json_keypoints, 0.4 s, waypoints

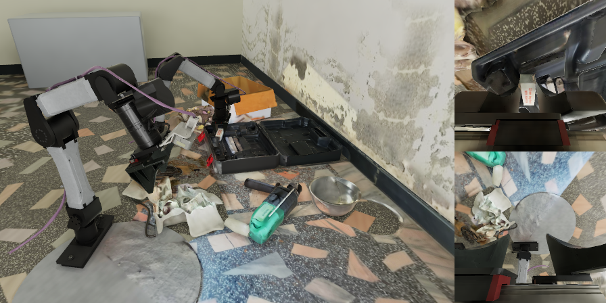R 272 -355 309, 43 0 -90, -3 -100 -1, 87. L 301 457 49, 2 24 -97, 100 -6 1, 35. Camera 523 -958 729, -12 87 -48, 99 13 0
{"right": {"points": [221.1, -355.5, 417.8, 273.7, -301.9, 310.0, 270.7, -408.8, 308.4]}, "left": {"points": [297.9, 427.6, 165.3, 328.2, 455.3, 49.2, 273.4, 458.5, 48.7]}}

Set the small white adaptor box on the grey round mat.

{"right": {"points": [222.1, -353.4, 417.0, 274.8, -300.0, 309.2, 272.1, -407.0, 308.0]}, "left": {"points": [297.7, 427.3, 167.4, 310.6, 456.3, 51.3, 290.6, 457.5, 51.1]}}
